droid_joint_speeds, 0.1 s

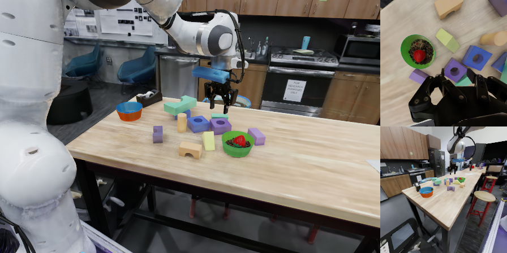R joints -12 17 -2 -104 -1 122 3, 611 -156 115, -2 -2 -100, 29 96 -2, 64. Camera -141 -401 478, 78 38 -49, 45 -89 2

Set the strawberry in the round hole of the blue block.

[-0.14, -0.04, -0.09, -0.07, 0.01, 0.02, -0.25, 0.28]
